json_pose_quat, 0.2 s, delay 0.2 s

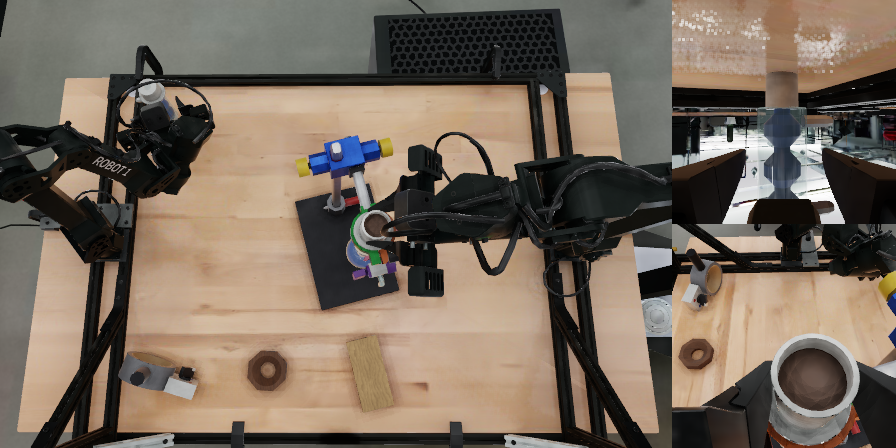R -33 -53 349, 5 77 -63, 100 -3 4, 38. L 281 359 63, 88 32 -34, -34 94 1, 58. Camera -160 -3 949, 21 1 -98, 0 -100 -1
{"right": {"position": [-0.033, -0.053, 0.349], "rotation": [0.286, -0.643, -0.635, -0.320], "gripper": 0.038}, "left": {"position": [0.281, 0.359, 0.063], "rotation": [0.565, -0.140, 0.807, 0.102], "gripper": 0.058}}

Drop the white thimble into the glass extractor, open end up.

{"right": {"position": [-0.033, -0.052, 0.339], "rotation": [0.286, -0.643, -0.634, -0.320], "gripper": 0.000}, "left": {"rotation": [0.565, -0.141, 0.806, 0.101], "gripper": 0.059}}
